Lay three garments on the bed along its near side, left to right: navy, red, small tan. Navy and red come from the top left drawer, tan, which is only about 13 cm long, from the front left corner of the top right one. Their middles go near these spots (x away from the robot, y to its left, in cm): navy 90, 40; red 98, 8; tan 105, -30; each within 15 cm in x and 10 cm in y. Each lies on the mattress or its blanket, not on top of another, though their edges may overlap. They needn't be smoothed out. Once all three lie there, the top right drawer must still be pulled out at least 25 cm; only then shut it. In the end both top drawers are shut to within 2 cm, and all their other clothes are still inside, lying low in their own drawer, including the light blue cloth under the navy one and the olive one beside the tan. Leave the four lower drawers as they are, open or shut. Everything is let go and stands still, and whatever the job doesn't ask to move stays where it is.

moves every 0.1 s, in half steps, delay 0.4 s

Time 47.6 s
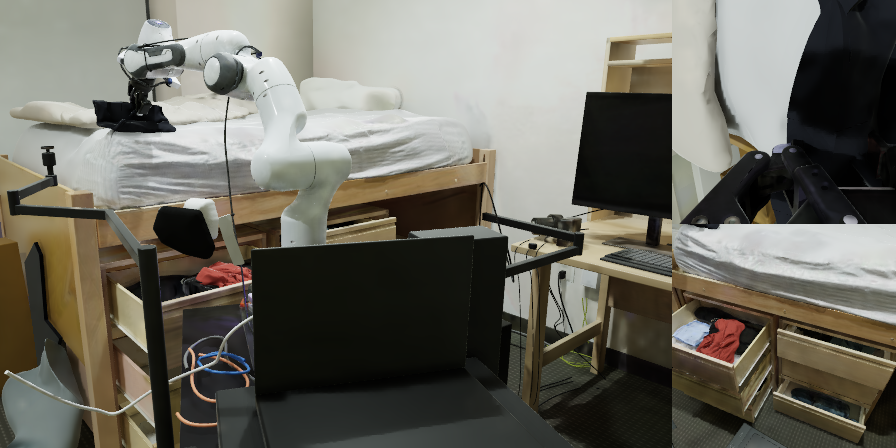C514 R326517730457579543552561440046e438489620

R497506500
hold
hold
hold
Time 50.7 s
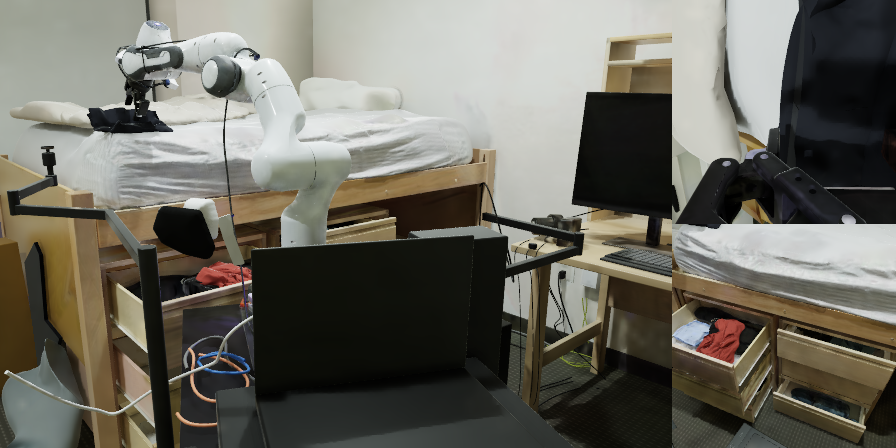C514 R324515730455577545550564441077e438490619

R588452401461560525500
R595458396454574530500
R603462392450580532500
R599464397450578532500
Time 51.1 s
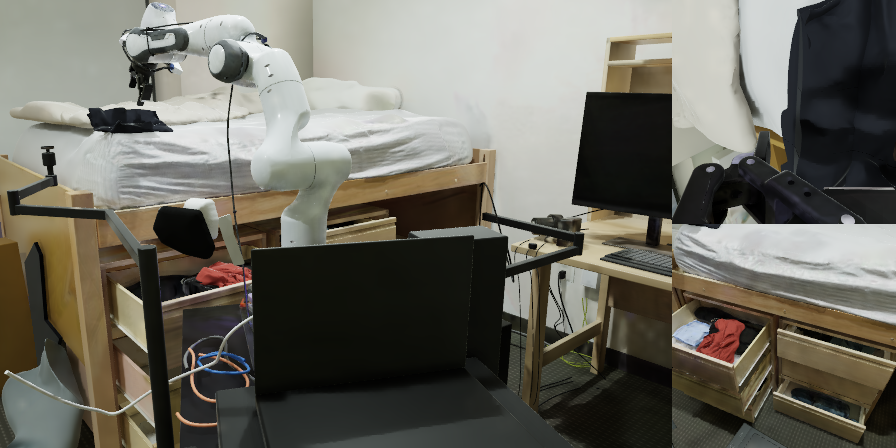C514 R331502723455577545543563435089e444480613

R593464402454574530500
R579470417461562525500
R565476429467554523500
R544486446475540516500
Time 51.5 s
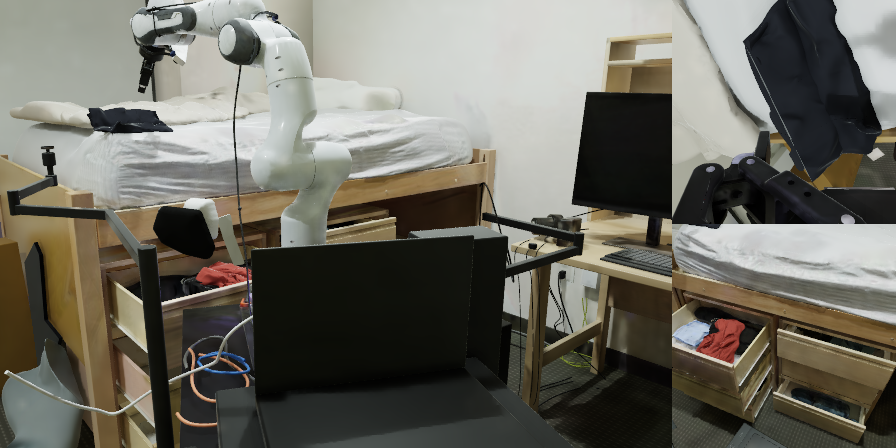C514 R342493710457579543506550414089e454469601

R532492459481530511500
R515498474488518506500
R505500486493508502500
R498500493
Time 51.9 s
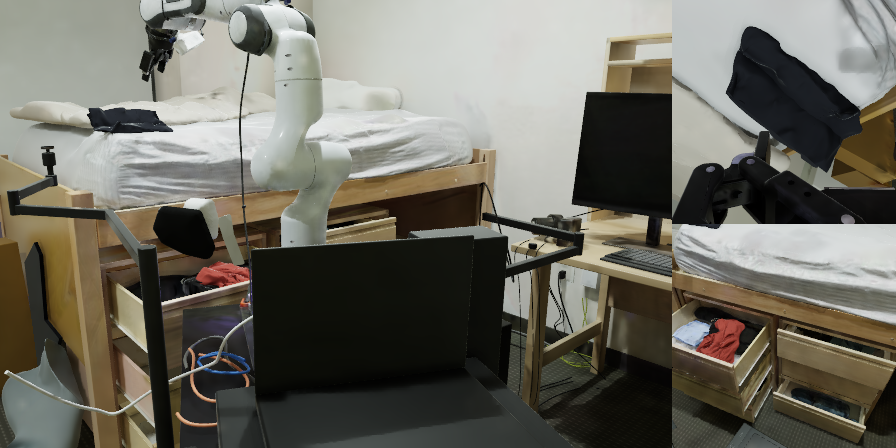C514 R354487699459582541471531410089e462463589

R495500496
R494498498
R492496497
R492496497
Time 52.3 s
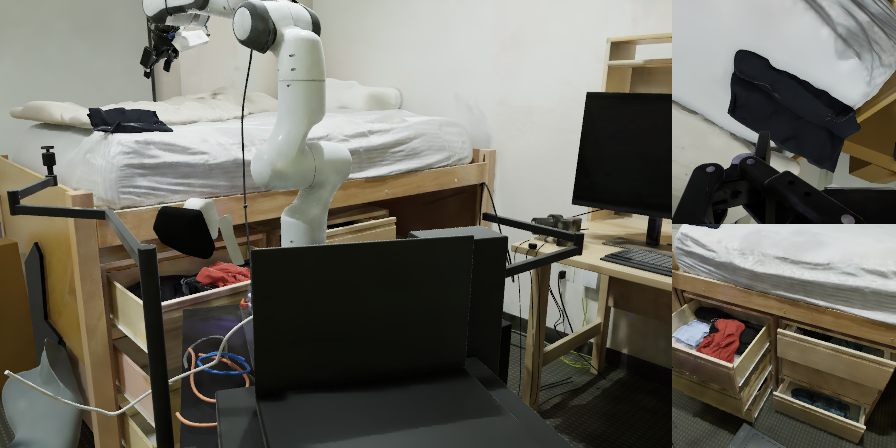C514 R357487695460582540460524412089e465461585

R492496497
R492494497
R493494500
R494494501
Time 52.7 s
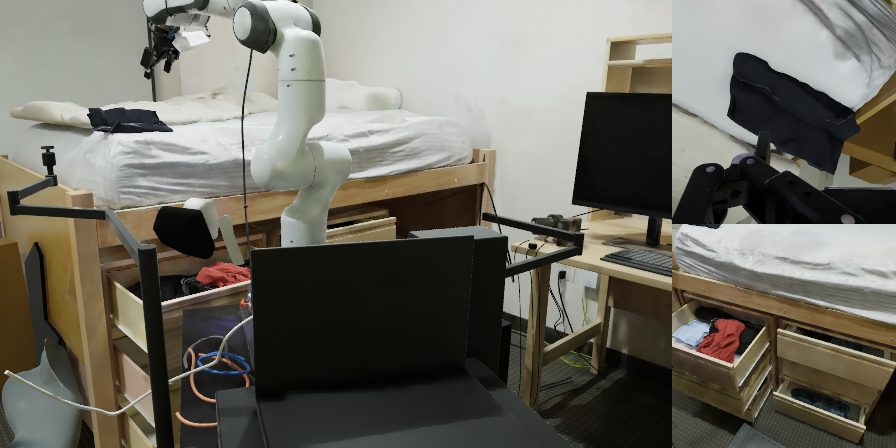C514 R358487695461583540460524412089e465461585

R495498504
R496500505
R496502505
R496504505
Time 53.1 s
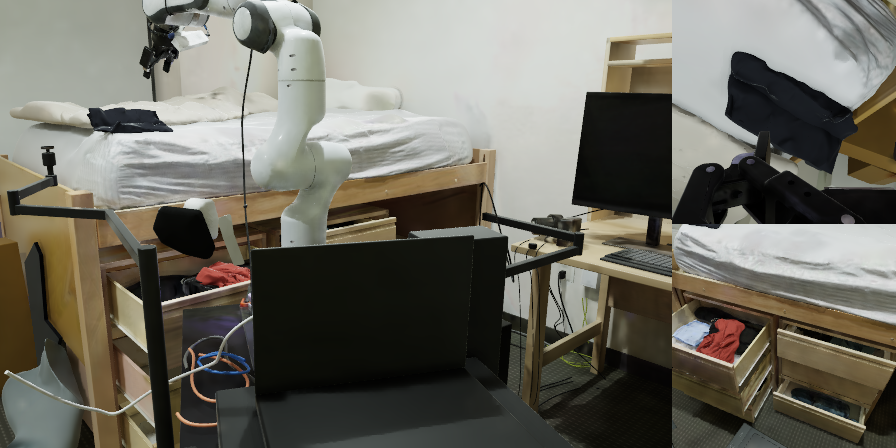C514 R357487694461583540460524411089e465461585

R510514503497506500500
R523524500494510501500
R552546494488522499500
R577566488483530499500
R611592479477542497500
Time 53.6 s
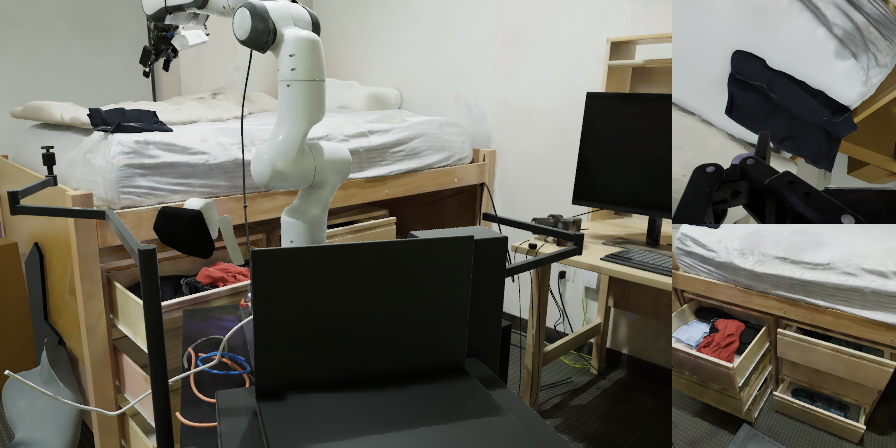C514 R357487694461583539460523411089e465461585

R636606470472550497500
R654624464470554497500
R660634459468556496500
R650648461471550495500
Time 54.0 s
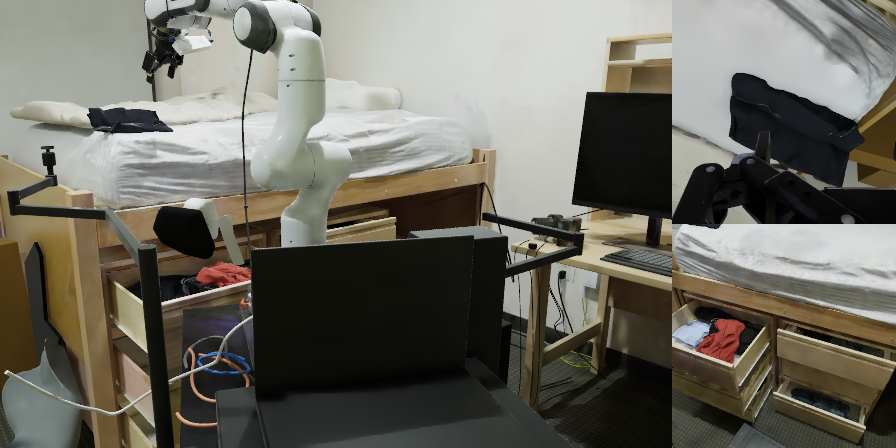C514 R361493695464586537452518414089e466461585

R638656464474542495500
R616664473478532496500
R599668483484526498500
R580672494490518497500
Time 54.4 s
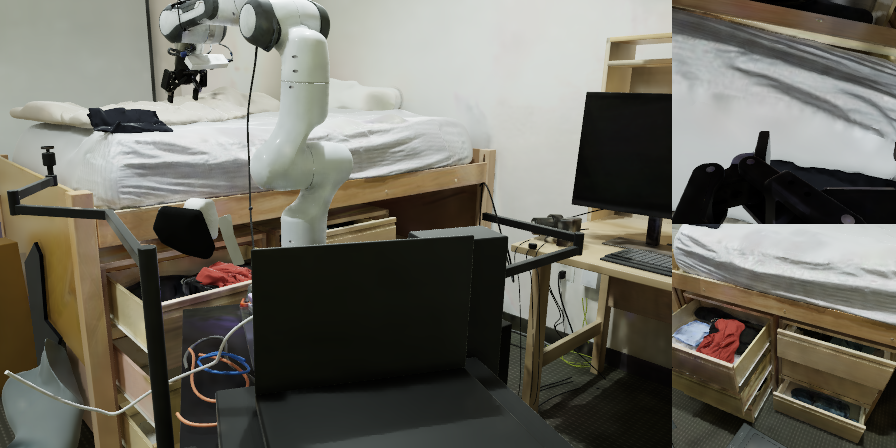C514 R380510694476592531432507427089e470459580

R570676501492512497500
R558680507492508497500
R553682513492504497500
R548684519495500496500
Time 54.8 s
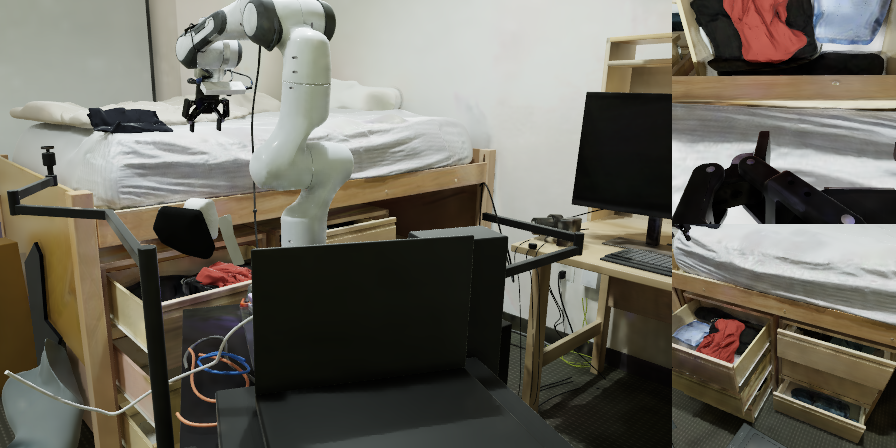C514 R396534691484596521421501438089e473459579

R546684522495498496500
R539684528497494498500
R535682530498492496500
R526684535500488497500
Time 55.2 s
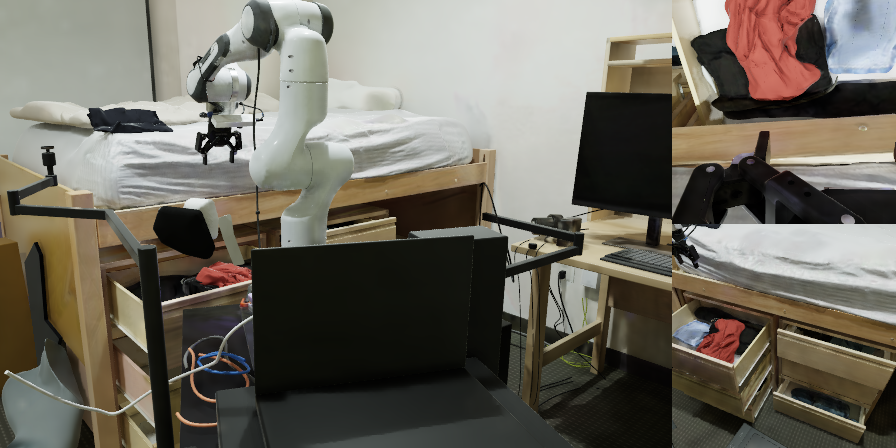C514 R405561692488598516418500442089e470460585

R521684539501486498500
R513680543501484498500
R505674546503482500500
R499650547504482501500
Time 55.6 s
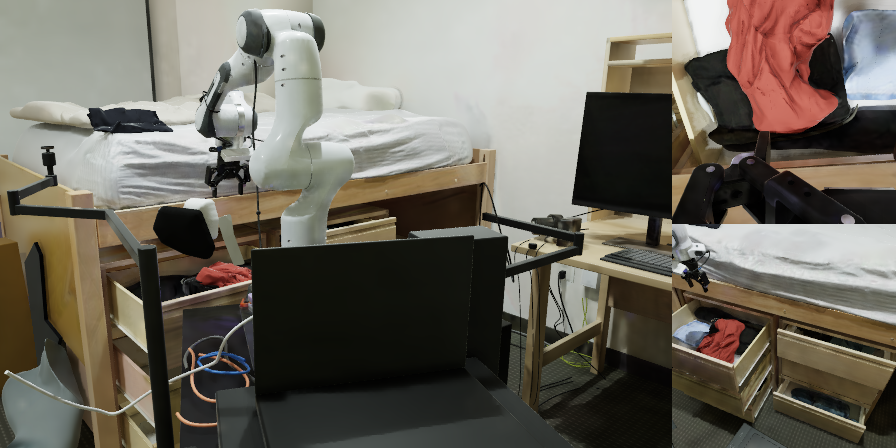C514 R410588695491599511419499442089e465465598

R495630546504484501500
R494596541504486501500
R493570535506488502500
R494536528506490502500
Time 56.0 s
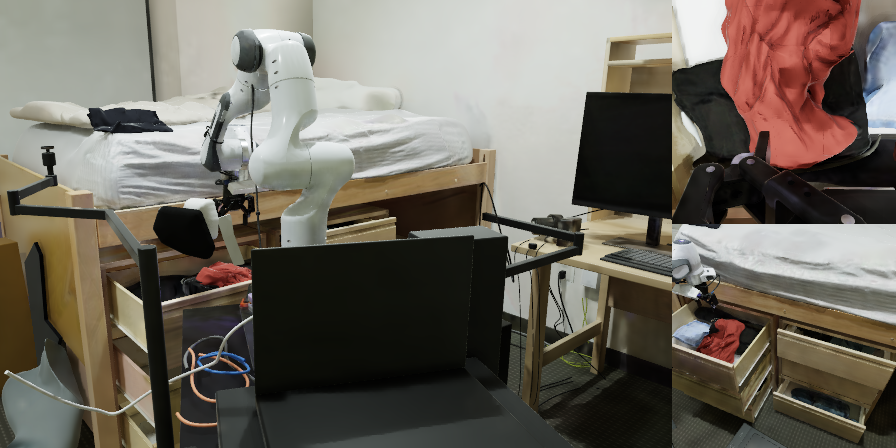C514 R412615699491599509422499437089e459475614

R495514519506492502500
R499500512506494502500
R500494507506494502500
R499492504504494501500
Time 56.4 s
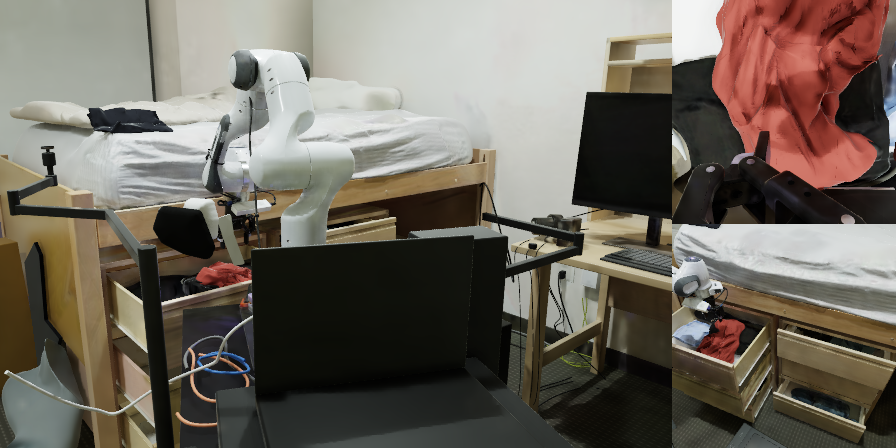C514 R412631703491599508425499434089e455485625

R500494503504494501500
R502494501504496501500
R503496500
R505498496
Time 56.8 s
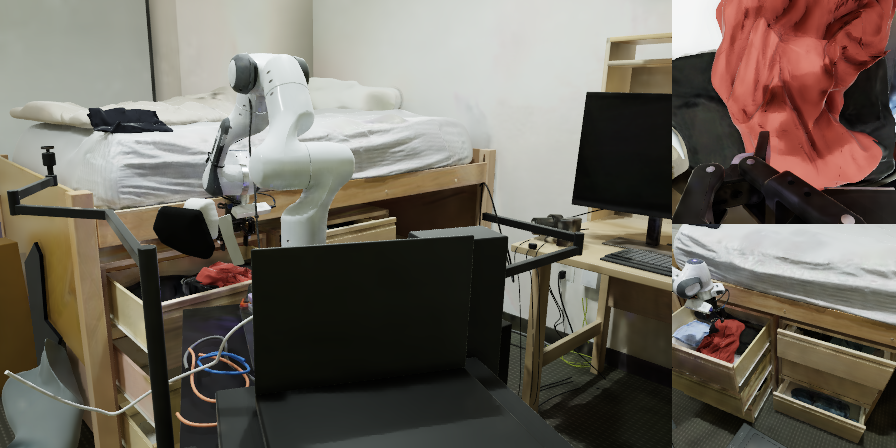C514 R411632705491599508426499433089e455487627

R505498494
R505498494
R505498494
R504496495
